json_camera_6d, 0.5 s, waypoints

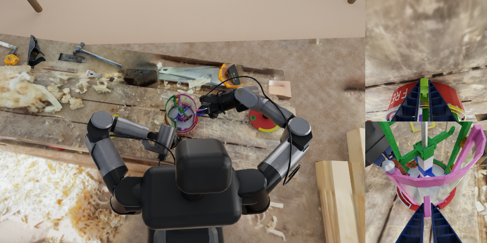R 86 -53 1220, -71 26 66, -7 -95 30, 10. L -51 84 1269, 9 6 99, -93 -36 11, 12. Camera 1271, 1 -30 -95
{"right": {"position": [0.086, -0.053, 1.220], "rotation": [-0.706, -0.165, -0.689, -0.067, -0.953, 0.297], "gripper": 0.010}, "left": {"position": [-0.051, 0.084, 1.269], "rotation": [-0.360, 0.933, -0.023, -0.928, -0.356, 0.107], "gripper": 0.012}}

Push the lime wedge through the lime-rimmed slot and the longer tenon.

{"right": {"position": [0.086, -0.053, 1.220], "rotation": [-0.706, -0.165, -0.689, -0.067, -0.953, 0.296], "gripper": 0.000}, "left": {"position": [-0.048, 0.077, 1.272], "rotation": [-0.361, 0.932, -0.022, -0.928, -0.357, 0.107], "gripper": 0.000}}
